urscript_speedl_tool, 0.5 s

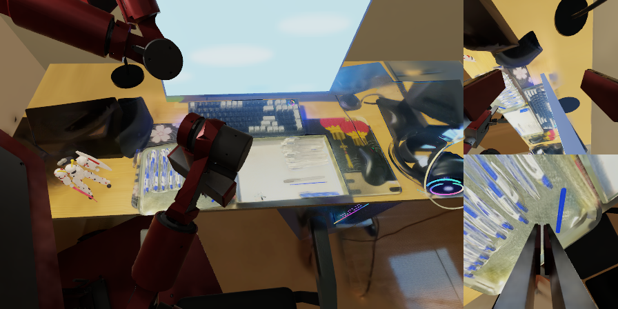R -46 575 217, 2 100 3, 80 0 -60, 3. L -269 351 552, 1 100 1, 23 -1 97, 92. Camera 614, 3 86 50, 100 -4 0

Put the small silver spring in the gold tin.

speedl(in_tool([0.000, 0.001, 0.027, 0.00, 0.01, 0.00]), a=5) # right
rq_move(206) # right
speedl(in_tool([0.000, 0.000, 0.000, 0.00, 0.00, 0.00]), a=5) # left
rq_move(3) # left
